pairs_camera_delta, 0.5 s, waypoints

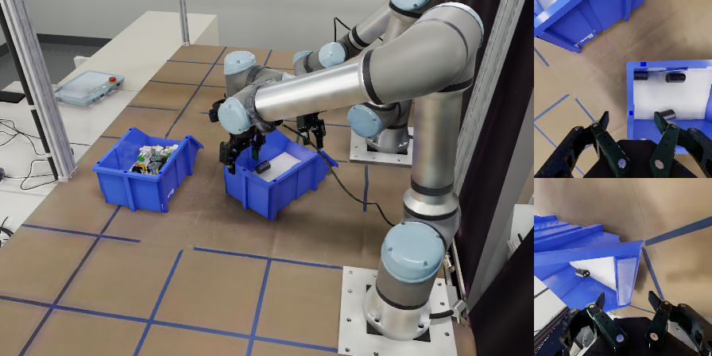R 154 -102 1528, 10 98 -16, 57 7 82, 88. L -64 -32 1292, 0 80 60, 69 -44 58, 87. Camera 901, 0 -80 -60

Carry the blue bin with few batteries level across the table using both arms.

R: position x=-9 y=+24 z=+4 rotation rx=-0.1 ry=+0.1 rz=+0.0 | L: position x=-1 y=+21 z=+15 rotation rx=-0.1 ry=-0.1 rz=+0.0 grip=-16
